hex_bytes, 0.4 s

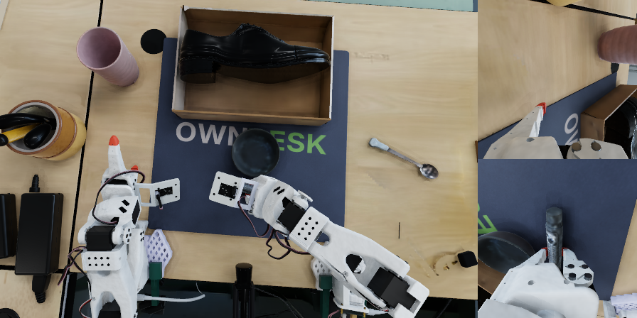R 27 538 3, -30 92 26, -28 17 -94, 19. L -186 508 53, -2 73 69, 10 -68 72, 115. Camera 555, 1 99 12, 100 -1 0

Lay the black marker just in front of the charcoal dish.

7A17E773B7F08287FFB46800800800800800800000
